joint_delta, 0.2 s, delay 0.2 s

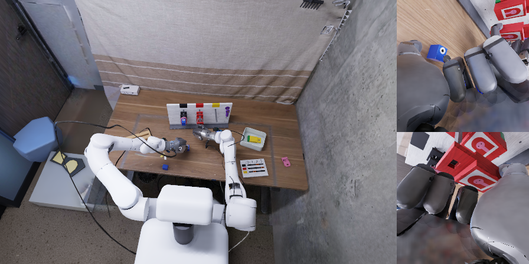R joints -37 -1 -9 -91 163 30 -63, 655 -20 132, 87 11 -48, 11 -99 -3, 42, tips -25 -138 238, -22 -186 238, -4 -138 138, 19 -142 130, 32 -145 124. L joints -44 51 144 -108 81 5 12, 531 107 80, 71 7 -70, 10 -99 0, 43, tips -52 142 230, -50 193 231, -18 138 131, 4 142 127, 23 144 123. Camera -184 -41 1394, 54 2 -84, 7 -100 2

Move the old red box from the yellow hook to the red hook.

R504501500510500497502458 L500500500500500500500499i500500500r500500500l500500500
